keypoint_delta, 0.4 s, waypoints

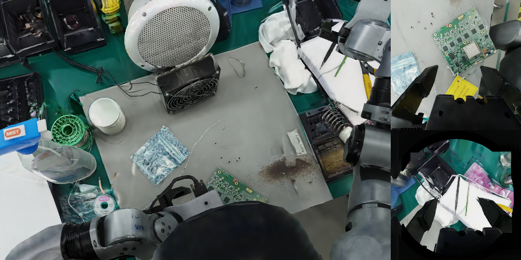R 292 591 351, 21 81 55, 91 4 -41, 81. L 5 675 18, 42 89 21, 41 2 -91, 82. Camera 714, 0 96 26, 100 0 0

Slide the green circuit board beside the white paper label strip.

R500500500496500502504500498 L501503495504496495501503494
